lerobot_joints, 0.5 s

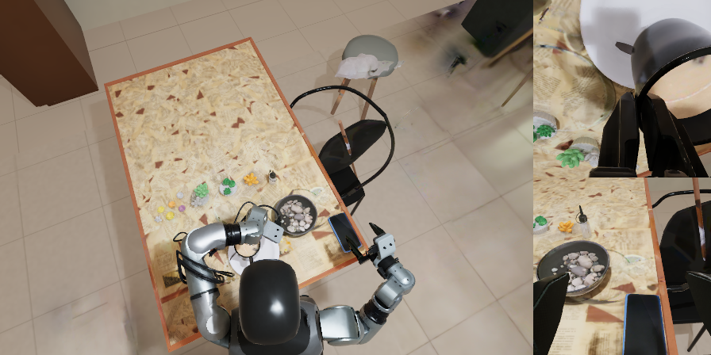R joints -9 -21 -57 -34 5 54 80, 243 -268 199, 86 42 -29, 42 -91 -7, 82. L joints -111 36 -96 -8 -22 59 -72, 270 62 124, -1 14 -99, -93 36 6, 5. Camera 17 18 1082, 43 -1 -90, -3 -100 0
{"right_j1.pos": -8.7, "right_j2.pos": -20.8, "right_j3.pos": -57.2, "right_j4.pos": -34.5, "right_j5.pos": 5.4, "right_j6.pos": 53.8, "right_j7.pos": 80.3, "right_grip.pos": 100, "left_j1.pos": -111.5, "left_j2.pos": 36.2, "left_j3.pos": -96.2, "left_j4.pos": -7.5, "left_j5.pos": -22.1, "left_j6.pos": 59.0, "left_j7.pos": -71.9, "left_grip.pos": 6}

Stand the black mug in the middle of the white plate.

{"right_j1.pos": -8.7, "right_j2.pos": -20.8, "right_j3.pos": -57.2, "right_j4.pos": -34.5, "right_j5.pos": 5.4, "right_j6.pos": 53.8, "right_j7.pos": 80.3, "right_grip.pos": 100, "left_j1.pos": -109.8, "left_j2.pos": 31.2, "left_j3.pos": -92.4, "left_j4.pos": -5.8, "left_j5.pos": -25.4, "left_j6.pos": 71.4, "left_j7.pos": -69.0, "left_grip.pos": 0}
